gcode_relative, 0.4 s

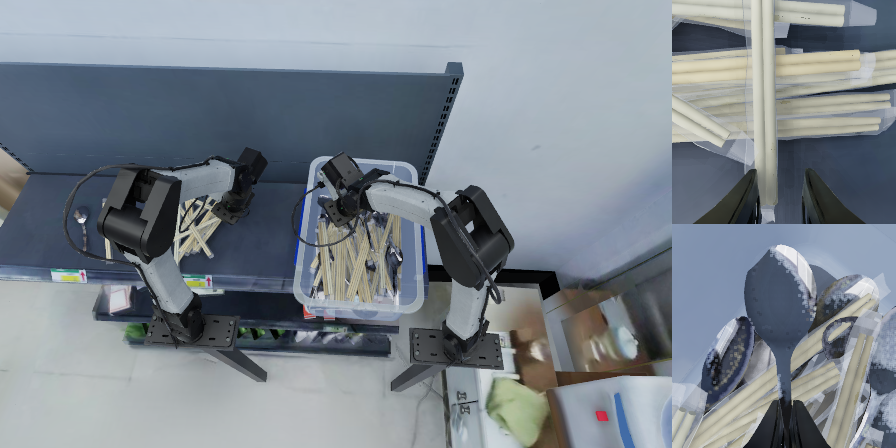R 314 -18 67, 31 25 -92, 63 -78 0, 7. L 314 281 34, 17 38 -91, 92 -39 1, 23. Camera -176 -38 884, 49 3 -87, 7 -100 1

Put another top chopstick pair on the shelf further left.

T1 G91 G1 X0.0 Y0.0 Z0.0 A0.0 B0.0 C0.0 S0.0
T2 G91 G1 X-0.6 Y0.2 Z-0.5 A0.0 B-0.1 C0.2 S23.6
